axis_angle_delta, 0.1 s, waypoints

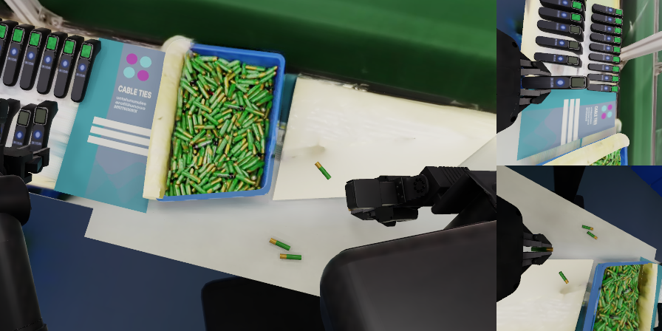R 228 -118 81, 4 38 -92, 99 -10 0, 10. L 445 494 85, 43 -15 -89, -34 -94 0, 29. Camera 152 117 941, 22 -4 -97, -18 -98 0

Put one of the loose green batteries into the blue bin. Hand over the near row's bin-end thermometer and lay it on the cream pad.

right position: 2.1 3.2 2.2; rotation: 0.43 0.67 -0.60 0.3; gripper: 0.0
left position: -0.4 -1.5 0.6; rotation: 0.01 0.02 -1.00 6.7; gripper: 0.0
